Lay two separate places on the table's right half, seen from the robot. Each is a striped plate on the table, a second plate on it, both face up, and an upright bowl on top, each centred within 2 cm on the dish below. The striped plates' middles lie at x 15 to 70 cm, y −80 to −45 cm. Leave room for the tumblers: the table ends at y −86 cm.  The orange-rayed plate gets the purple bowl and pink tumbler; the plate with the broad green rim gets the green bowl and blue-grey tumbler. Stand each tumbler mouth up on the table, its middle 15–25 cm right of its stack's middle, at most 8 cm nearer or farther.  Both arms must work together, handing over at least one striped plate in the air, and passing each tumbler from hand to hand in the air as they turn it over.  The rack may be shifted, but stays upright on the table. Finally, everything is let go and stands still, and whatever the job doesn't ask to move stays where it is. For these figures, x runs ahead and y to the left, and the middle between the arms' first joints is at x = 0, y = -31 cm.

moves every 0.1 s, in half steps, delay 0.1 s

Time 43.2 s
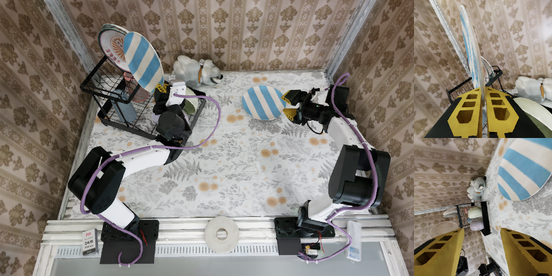C560 R566687393431539560531592475057 L459656390459483590583535544004

R463488432478490499507 L525442419526528481497
R456480424478488501500 L530450408525532481497
R466486436480492500500 L524444425525526481497
R465488433482492500500 L521444426523526480497
R460492430480490500500 L519448421520524481497
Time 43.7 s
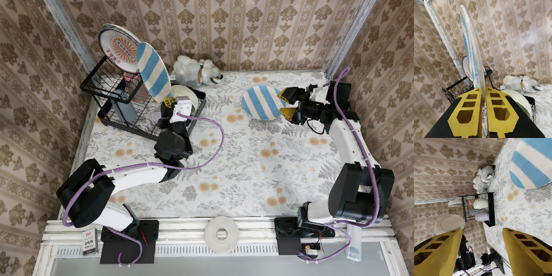C560 R559677386425537556531593480063 L466656378472482594589532532004

R451484424480488500500 L521458408519528482497
R463492437480492500500 L518454424518524484497
R462492436481492498505 L515454434516522490497
R459496432480492500505 L514458436514522493497
R449492425480490500500 L519464427512526497497
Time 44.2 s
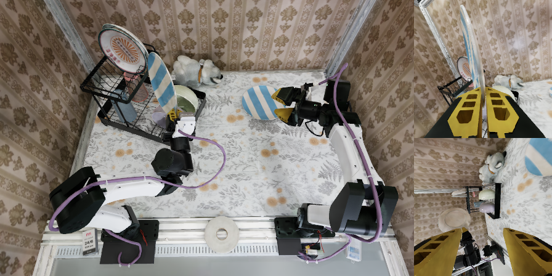C560 R550667377419534549532594487068 L472658365483482597593530522004

R464498439478494499500 L516462441513524495497
R464498439478494499500 L517462453512522503497
R462498440478494501500 L516464461508522511497
R460502439476494500500 L515466463508522512497
R467500443478496499500 L523470469505524522497
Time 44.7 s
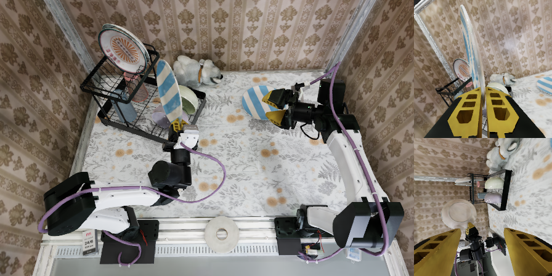C560 R541660369415531542531595492068 L475658357493483598593535513004

R474504451479498497500 L531478481502526534497
R486518465478502496500 L536486488499528546497
R496528476477506493500 L543486489499532550497
R505534485475508493500 L546484491499534550497
R508536488477510492500 L548480492498534547497
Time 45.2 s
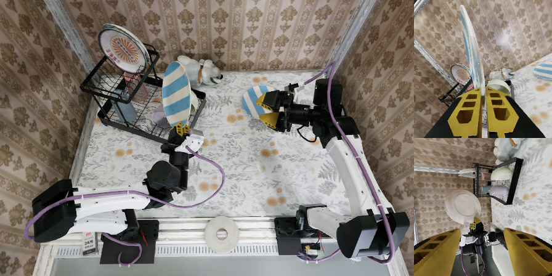C560 R536655363412529537529596495068 L478660355504488599583555503004

R508536488477510492500 L548472492499532546497
R508538488477510492500 L544462492498530541497
R508538488477508492500 L536456493498528537497
R508538488477508492500 L532454493499528535497
R508538488477508492500 L529452494500526533497
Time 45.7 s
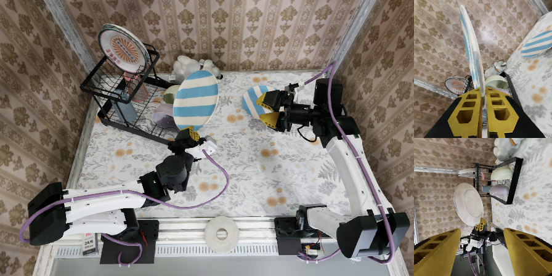C560 R536655363412529537529596494068 L486666355520502598556581486004

R508538488479508493500 L528450493498526532497
R508538488479508493500 L528448493499524530497
R508538488479508493500 L527446495499522530497
R508538488479508493500 L527448495499522530497
R508538488479508493500 L528454497500520533497
